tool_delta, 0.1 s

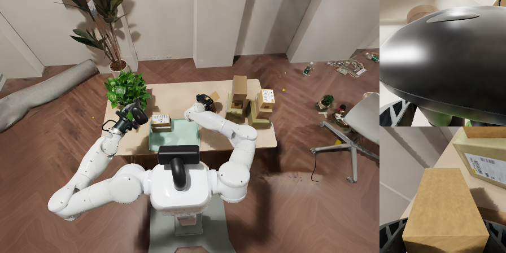R 98 1100 809, 36 56 75, 53 54 -66, 56. L -309 921 643, 53 -11 84, 49 84 -20, 49. Camera 1256, -1 87 49, 100 2 0

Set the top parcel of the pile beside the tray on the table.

R506496479487478528459 L500500500500500500456
